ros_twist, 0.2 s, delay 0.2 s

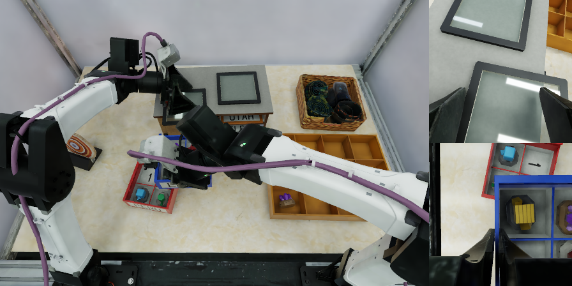R 201 89 168, -1 72 -69, 100 3 1, 4. L 460 75 178, 19 -94 -29, -96 -24 13, 87. Camera -5 -5 709, 50 2 -87, 0 -100 -2

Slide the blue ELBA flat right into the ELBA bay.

right_twist: {linear: {x: 0.002, y: 0.001, z: 0.001}, angular: {x: 0.00, y: 0.00, z: 0.00}}
right_gripper: {position: 0.000}
left_twist: {linear: {x: -0.001, y: 0.002, z: 0.001}, angular: {x: -0.03, y: 0.00, z: 0.00}}
left_gripper: {position: 0.087}
